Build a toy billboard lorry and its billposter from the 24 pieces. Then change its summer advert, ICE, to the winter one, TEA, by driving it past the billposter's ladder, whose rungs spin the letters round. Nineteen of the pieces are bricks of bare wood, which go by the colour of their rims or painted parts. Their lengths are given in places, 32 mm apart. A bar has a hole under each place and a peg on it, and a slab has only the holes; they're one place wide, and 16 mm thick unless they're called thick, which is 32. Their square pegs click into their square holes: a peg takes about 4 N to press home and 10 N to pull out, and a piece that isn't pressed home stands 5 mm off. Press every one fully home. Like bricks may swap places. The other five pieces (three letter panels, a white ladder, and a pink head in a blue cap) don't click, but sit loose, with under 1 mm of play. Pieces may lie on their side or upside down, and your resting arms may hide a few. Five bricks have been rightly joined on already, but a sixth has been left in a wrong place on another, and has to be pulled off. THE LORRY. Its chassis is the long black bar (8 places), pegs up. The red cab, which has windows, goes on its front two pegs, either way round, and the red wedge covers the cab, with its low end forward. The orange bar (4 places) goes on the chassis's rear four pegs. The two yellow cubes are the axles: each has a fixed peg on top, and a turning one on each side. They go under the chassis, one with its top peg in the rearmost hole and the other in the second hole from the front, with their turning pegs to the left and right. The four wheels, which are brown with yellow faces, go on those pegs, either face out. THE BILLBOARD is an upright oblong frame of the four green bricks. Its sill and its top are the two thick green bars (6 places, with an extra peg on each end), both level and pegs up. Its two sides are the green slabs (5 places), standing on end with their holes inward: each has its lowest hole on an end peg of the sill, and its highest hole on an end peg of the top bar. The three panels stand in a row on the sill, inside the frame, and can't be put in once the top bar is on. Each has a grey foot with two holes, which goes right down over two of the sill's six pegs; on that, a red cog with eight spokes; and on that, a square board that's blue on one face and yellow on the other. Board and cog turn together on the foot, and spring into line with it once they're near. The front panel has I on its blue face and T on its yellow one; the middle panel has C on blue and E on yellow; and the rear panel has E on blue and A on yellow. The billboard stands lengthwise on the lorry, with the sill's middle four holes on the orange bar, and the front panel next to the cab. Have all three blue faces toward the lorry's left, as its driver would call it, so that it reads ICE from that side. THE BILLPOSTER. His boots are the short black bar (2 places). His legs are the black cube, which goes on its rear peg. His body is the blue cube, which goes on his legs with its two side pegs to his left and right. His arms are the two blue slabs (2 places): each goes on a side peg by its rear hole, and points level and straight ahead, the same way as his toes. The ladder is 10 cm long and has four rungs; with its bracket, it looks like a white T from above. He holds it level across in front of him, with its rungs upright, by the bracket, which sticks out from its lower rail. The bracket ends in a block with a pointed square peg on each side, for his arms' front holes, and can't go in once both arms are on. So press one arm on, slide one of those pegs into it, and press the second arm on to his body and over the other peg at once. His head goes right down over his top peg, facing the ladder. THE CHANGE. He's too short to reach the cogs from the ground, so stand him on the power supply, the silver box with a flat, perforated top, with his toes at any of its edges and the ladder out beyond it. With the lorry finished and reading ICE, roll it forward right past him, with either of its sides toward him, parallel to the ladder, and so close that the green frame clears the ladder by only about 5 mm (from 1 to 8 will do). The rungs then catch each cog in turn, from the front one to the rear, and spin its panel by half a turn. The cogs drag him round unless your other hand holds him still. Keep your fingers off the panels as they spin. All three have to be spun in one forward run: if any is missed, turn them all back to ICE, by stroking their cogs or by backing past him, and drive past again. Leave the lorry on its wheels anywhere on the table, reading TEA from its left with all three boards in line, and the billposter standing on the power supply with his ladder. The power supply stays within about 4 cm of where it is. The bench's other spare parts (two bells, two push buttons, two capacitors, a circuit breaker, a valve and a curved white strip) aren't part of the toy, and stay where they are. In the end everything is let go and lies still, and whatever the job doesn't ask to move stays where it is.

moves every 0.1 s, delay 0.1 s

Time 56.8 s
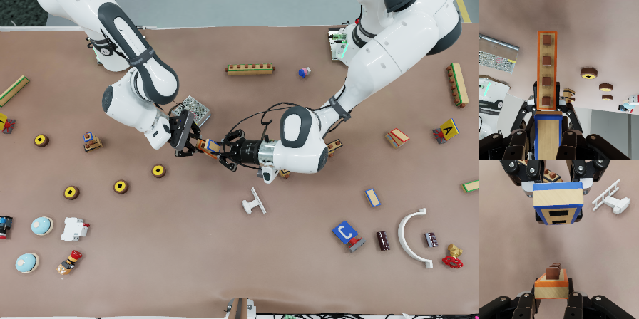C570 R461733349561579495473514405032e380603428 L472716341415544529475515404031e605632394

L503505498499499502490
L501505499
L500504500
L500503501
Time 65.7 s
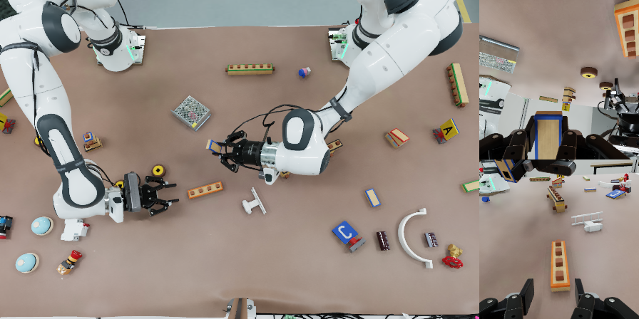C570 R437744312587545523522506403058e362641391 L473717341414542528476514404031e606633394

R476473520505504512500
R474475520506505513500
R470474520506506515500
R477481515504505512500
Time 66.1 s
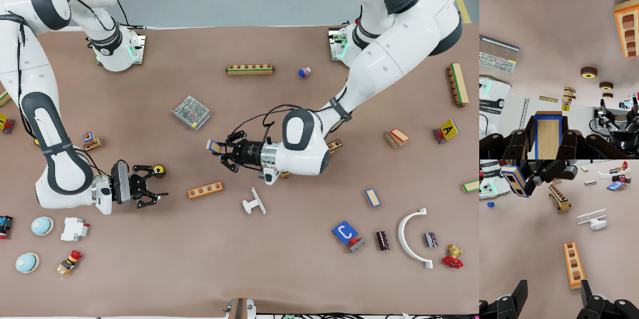C570 R429733318582552523516517403066e361627399 L473717341414542528476514404031e606633394

R475480515504506514500
R472481517505507515500
R472483517505507516500
R467484519505508517500
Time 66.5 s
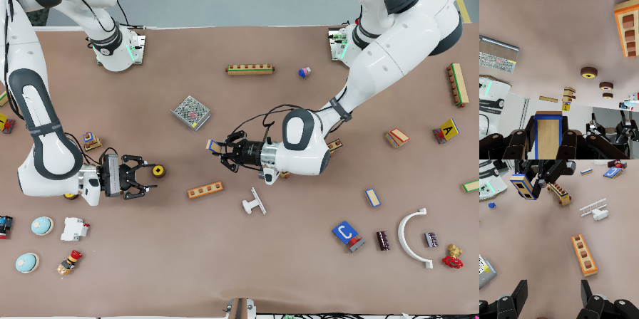C570 R423726322578558522509524403066e361618406 L473717341414542528476514404031e606633394

R464485521506510519500
R470490517504508516500
R468494518504510517500
R465498519504511518500
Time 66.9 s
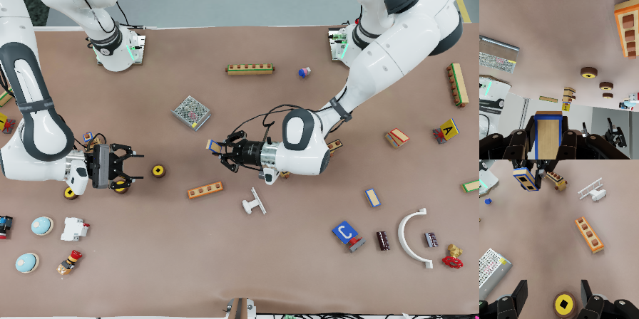C570 R412721329570569520495533406066e361608416 L473717341414542528476514404031e606633394

R472502514503509515500
R469502516503510516500
R466502517503511517500
R472502512502509515500
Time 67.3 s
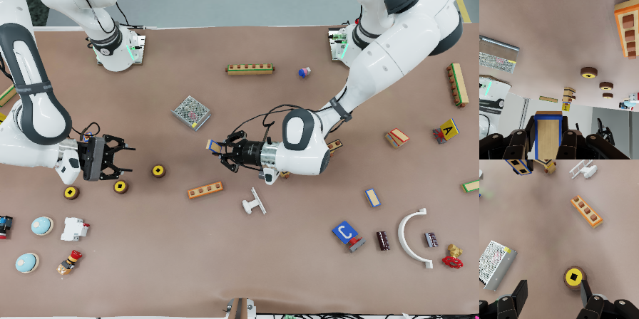C570 R404721334562576518481537409066e361603422 L473717341414542528476514404031e606633394

R470500514502510516500
R466499516502512517500
R473499511501510514500
R470498514500511515500
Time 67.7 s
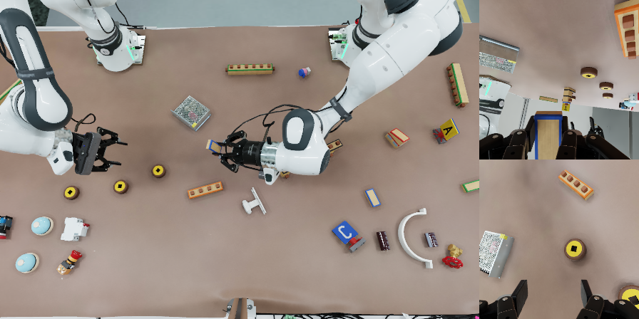C570 R395722340553583516466538414066e361599429 L473717341414542528476514404031e606633394

R466498515501512516500
R472498511500510514500
R470497512499511514500
R466498513499513516500
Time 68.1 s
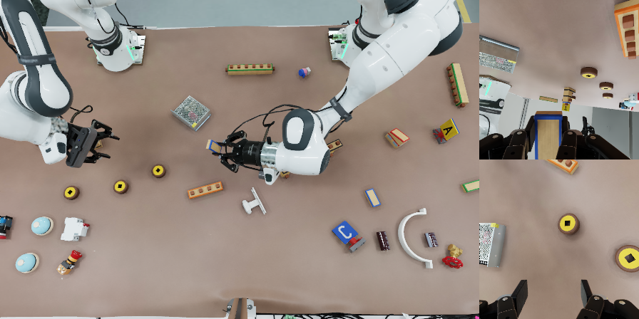C570 R385722346543589514449536422066e360595437 L473717341414542528476514404031e606633394

R472498509499510514500
R470499512498511514500
R467501512498513515500
R473501508497511513500
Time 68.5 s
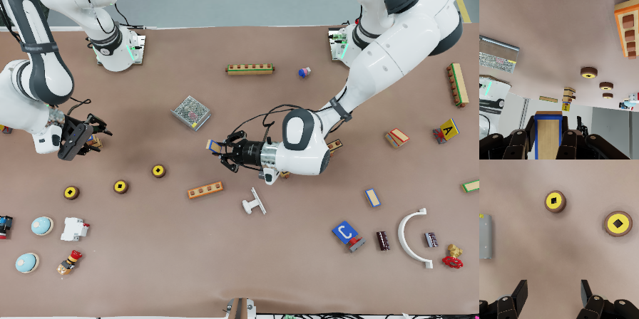C570 R376723351533594512437531429066e359593443 L473717341414542528476514404031e606633394

R470503510497512513500
R467504511496513514500
R471502507496510513500
R470504509496511513500
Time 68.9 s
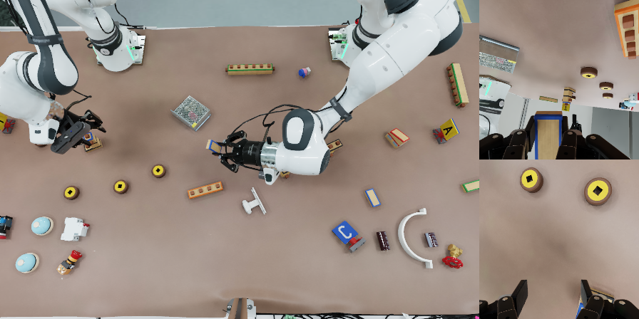C570 R367726357522597509424523439066e358592449 L473717341414542528476514404031e606633394

R471504507495511512500
R470504506495511512500
R477501502495507509500
R479499500495506508500
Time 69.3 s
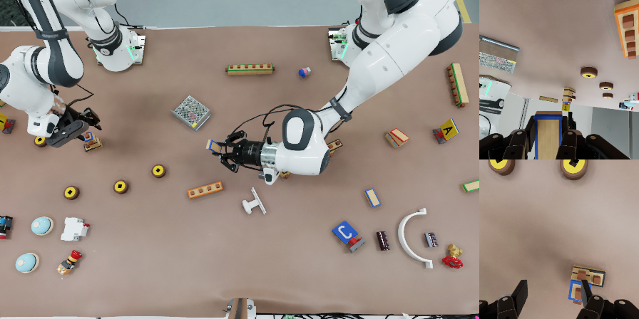C570 R360730362512599506415514448066e358591452 L473717341414542528476514404031e606633394

R481498497495505507500
R482497496495505507500
R483497495495504506500
R485496494495503506500
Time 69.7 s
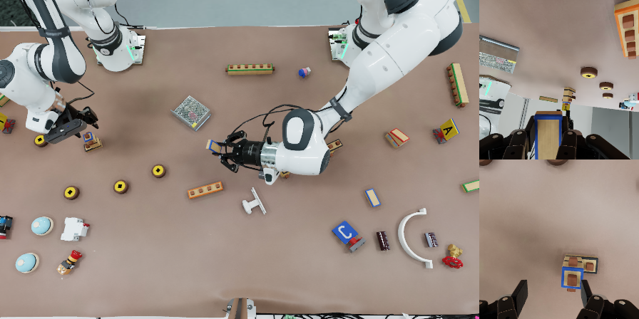C570 R356732365507600505412509454066e357591454 L473717341414542528476514404031e606633394

R487496493495503505500
R488495493495503505500
R488495493495502505500
R488495492495502505500
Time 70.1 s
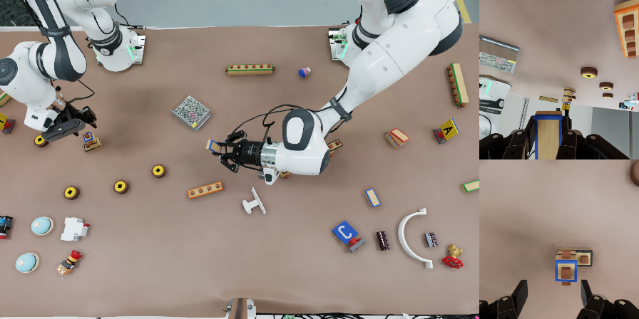C570 R352733367504600504409505459066e357591455 L473717341414542528476514404031e606633394

R491494491496501504500
R493492489496500504500
R495492488496499503500
R496491487496498503500
